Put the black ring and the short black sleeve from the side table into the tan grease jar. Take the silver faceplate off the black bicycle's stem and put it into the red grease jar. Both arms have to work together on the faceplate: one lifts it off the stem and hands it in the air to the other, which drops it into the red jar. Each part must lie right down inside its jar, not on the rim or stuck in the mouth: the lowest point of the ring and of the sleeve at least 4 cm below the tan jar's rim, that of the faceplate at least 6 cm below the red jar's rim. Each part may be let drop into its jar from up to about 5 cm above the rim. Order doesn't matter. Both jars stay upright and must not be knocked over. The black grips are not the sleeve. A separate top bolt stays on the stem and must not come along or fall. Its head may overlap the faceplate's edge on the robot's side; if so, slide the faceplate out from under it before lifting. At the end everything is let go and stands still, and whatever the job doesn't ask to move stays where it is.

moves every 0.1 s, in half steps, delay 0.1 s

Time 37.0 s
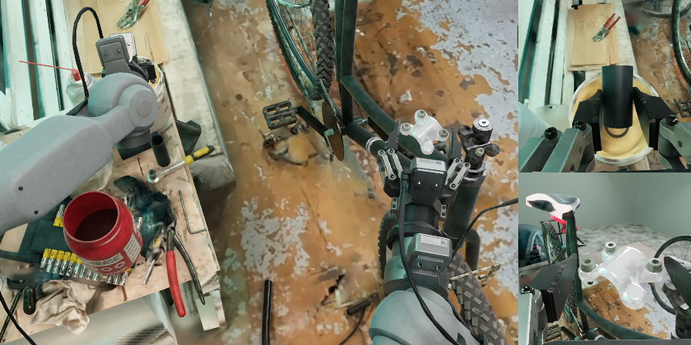C563 R557675353521508597597490480074e610701228 L437721414482566573597501523026e399654289

R496496499e510482501
R498496498
R498498498
hold
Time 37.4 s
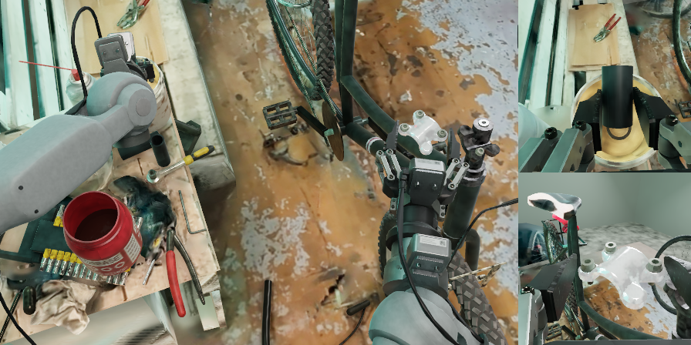C563 R556676353521508598598490480074e611699228 L437721414482566573597501523026e399654289

R481506496499488496490 L502500500500500500520
R462514491499476490490 L502500500500500500520
R460522487498474488490 L500500500500500500516
R458526487498474488490 L500500500500500500505
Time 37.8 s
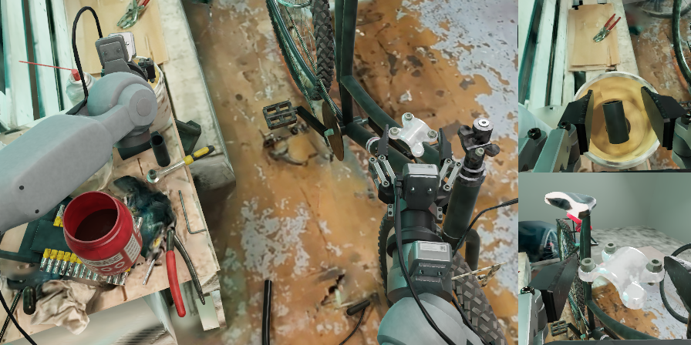C563 R551677352510507599599486491074e614696224 L437721414482566573597501523042e399653289

R458526489496474488490e526466466 L510490483500506500500
R458526489496474488490e524464471 L520480467500512502500
R464516490499476490490 L530468452500516502500
R471514492499480490490 L537466443500518502500
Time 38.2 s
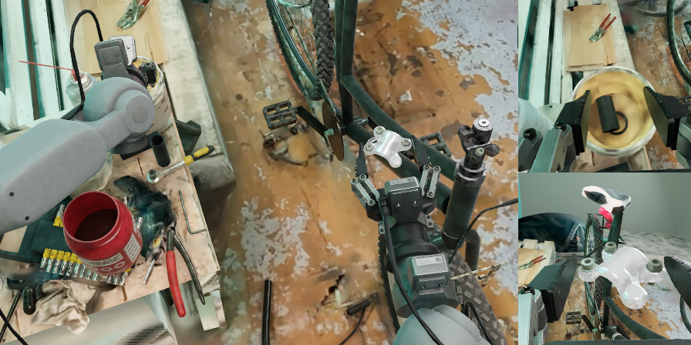C563 R543682350492509599597478510074e619691217 L439719410485566574598502518044e395652287

R475512493499484492490 L537466443500518502500
R475512493499484492490 L539468441500520502500
R473514493499482492490 L541468440500522502500
R477514495499482492490 L539470443500522502500
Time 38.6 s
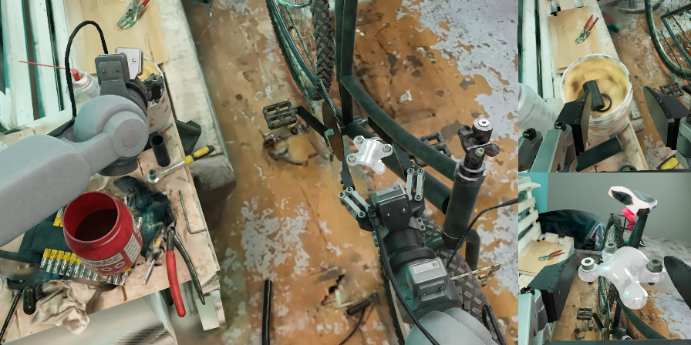C563 R536685348479511597593473524074e621688214 L445713399494566575600504505044e387648281

R477514495499484492490 L539470441500522502500
R475514495499484492490 L540472438500524502500
R473512495499482492490 L541474442500524502500
R477514495499484492490 L539474443500524502506
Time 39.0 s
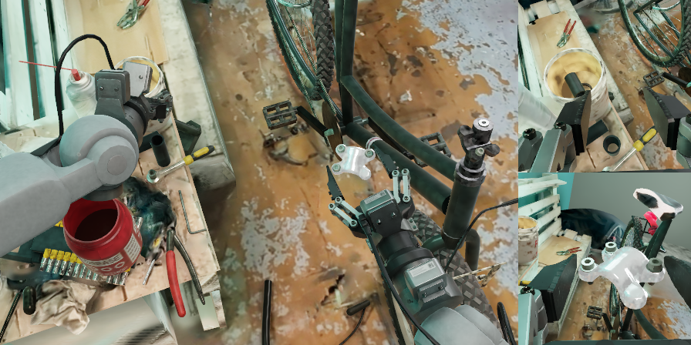C563 R530688346467513593588468536074e622686213 L452708387505566575599506489044e380645275

R477514495499484492490 L539472441502524502506
R475514495497482492490 L537474443502522502500
R477512497499482492490 L539476441500524502500
R477512497499484492490 L540474438500526502500e480476470
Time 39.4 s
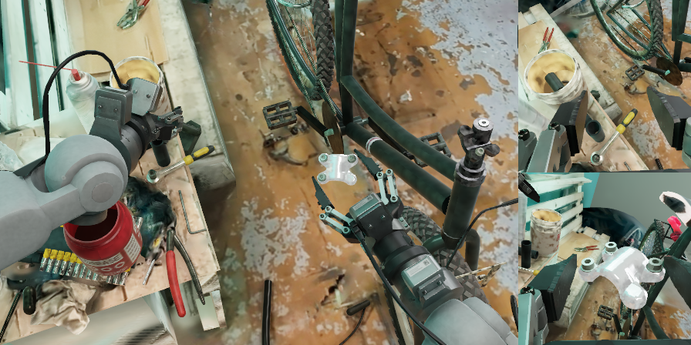C563 R525691344455517588580464548074e622684213 L459703376516566574596508472050e375644270

R477514495499484492490 L537472443500524502500e484472472
R475512495499484492490 L535472443501522504505
R471514496499482492490 L535472443501522504505
R471512496499482494490 L537474443500524502500
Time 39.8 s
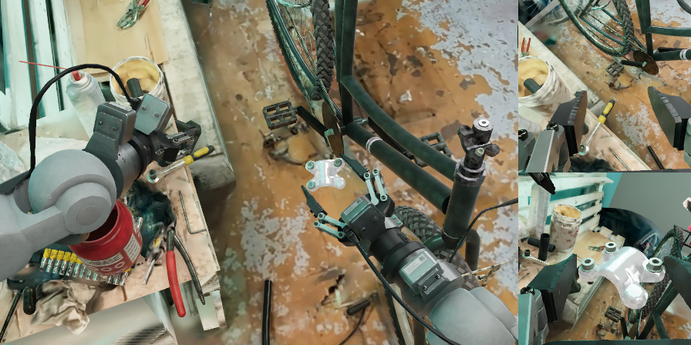C563 R520694342446520582571459557074e622683214 L466698365527566570589510456052e371640264

R475512497499484494490 L537472443502524502500
R473514495499482492490 L537470441502524502500e490468473
R471512496499482492490 L539472443500524502500e497460474
R473512497499484492490 L533472445502522504505
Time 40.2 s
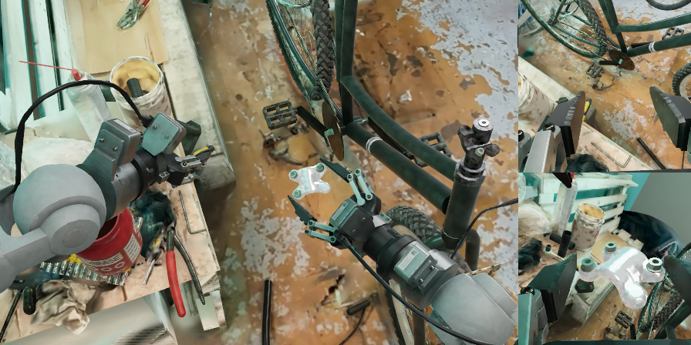C563 R515697341437524574561457567074e621683217 L473693353538567564580511441054e368637260

R471512496499482492490 L535474443502524504505
R473512495499482494490 L537476443500524502500
R473512497499482494490 L539478445500522502500e504462483
R471514496497482492490 L543482446502522502500e510452485
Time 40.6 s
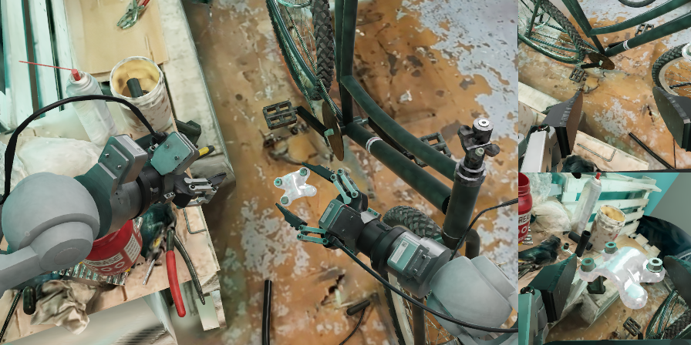C563 R509699339429528564549454574074e620683222 L480689342547568557569513429059e368634256

R473512497499484492490e485510528 L538488451502520504500
R486504500499492496490e490510515 L520494471500512502500
R488504500500494498490 L521502479500508502500
R486508498499492496490 L526506481500508502500e522458499
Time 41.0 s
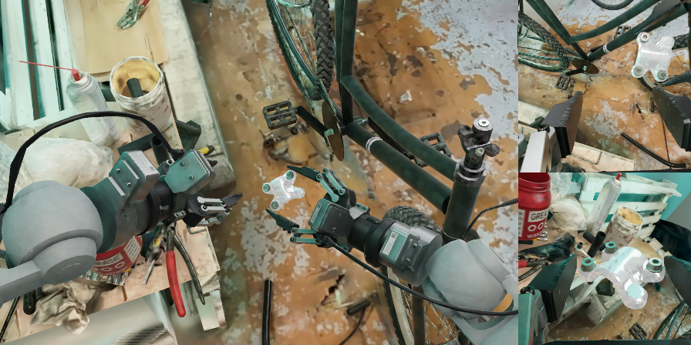C563 R505701338425532557540453579074e618684226 L486687335552568552560514421059e369627254

R486506498499490496490 L529508478500510502500e526450497
R490502499500492498490 L518508484500506502500
R492502501 L514506486500506500500
R492504499500496498490 L515504488
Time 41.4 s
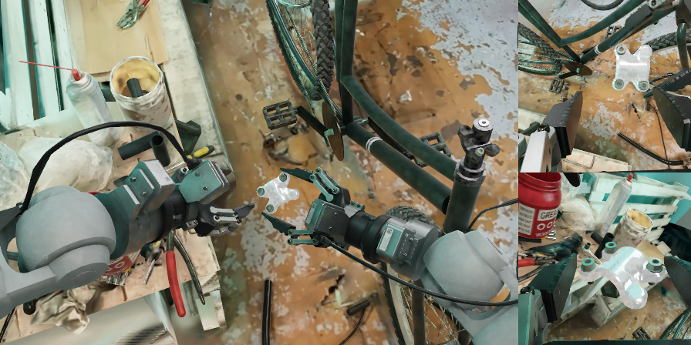C563 R503702338422534553535452581074e617684228 L490688332554569549556515418059e373621255

R490504497 L513504490500504500500e519464493
R492502499500496498490 L513506488e523458493
R492502499500494498490 L507504489500504502500
R492500501 L509504491
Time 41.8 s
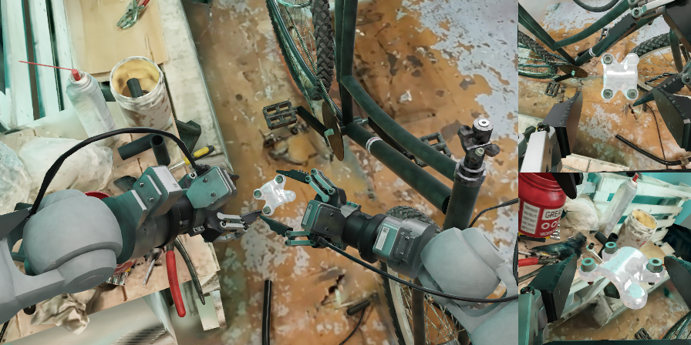C563 R502703337421535551532452582074e617684229 L493689330555569547553515417059e376617254

R496500501 L507500495
L504500498e508486497
Le505488495
hold
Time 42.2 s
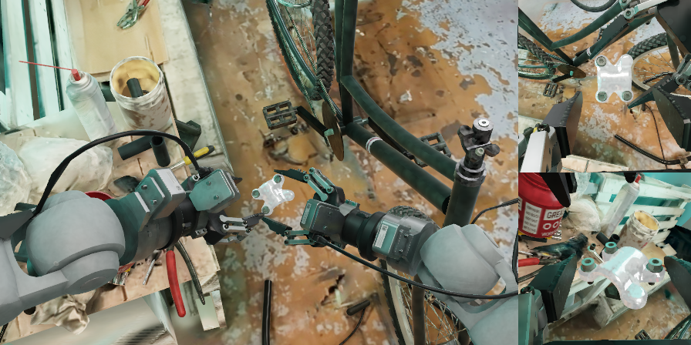C563 R502703337421535550531452582074e616684230 L493690329556569547553515416059e377615254

hold
L502498498
L502498498
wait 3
L511510505502504502500
L518522514504506501500
L521530520504504501500
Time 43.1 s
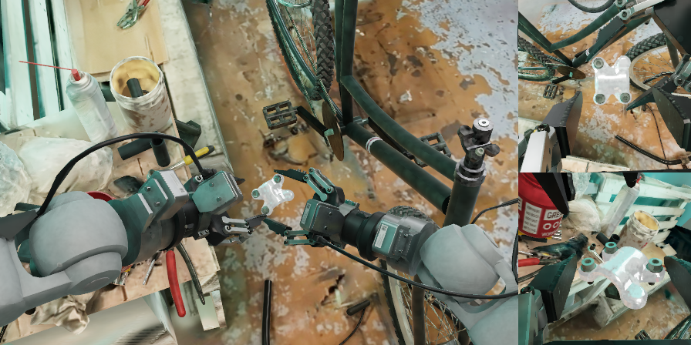C563 R502703337421535550531452582074e616684230 L495691329556568547551516415059e378614255

L519528520502502502500e532488526
L510518513e524486515
L506514513
L510514513
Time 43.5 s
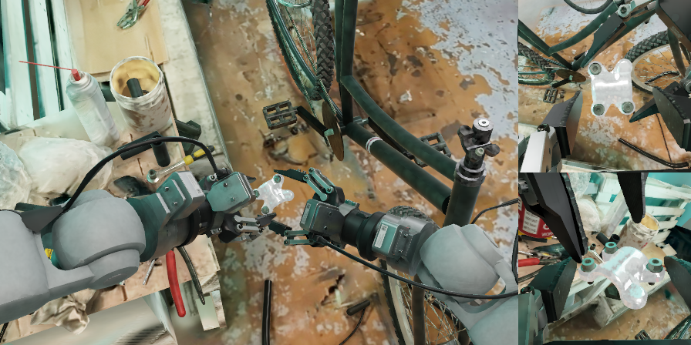C563 R502703337421535550531452582074e616684230 L498695332557568547549518415059e383612260

L510516513
L505508509
L505506509
L507506509
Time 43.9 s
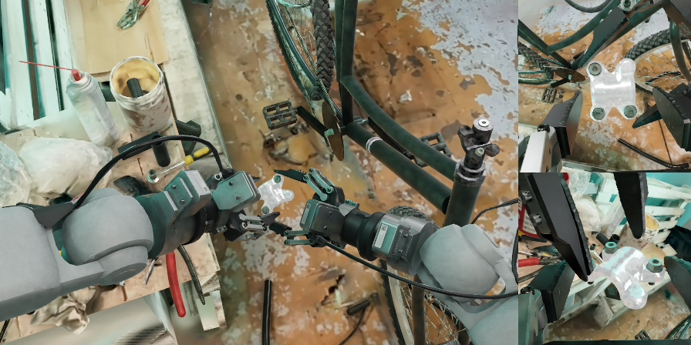C563 R502703337421535550531452582074e616684230 L500698334556568546549517415059e386613262

L507510511
L509510511
L507508509
L503502506502500500467
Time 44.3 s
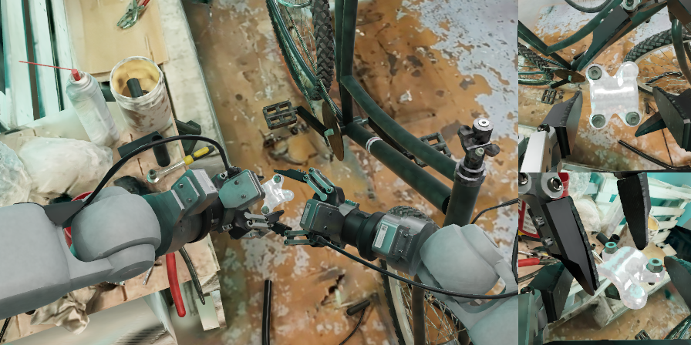C563 R502703337421535550531452582074e616684230 L501700335556568546549517415059e387613264

L501498506502500500467
L501500504500500500476
L502500500500502500481
L502500500500502500481
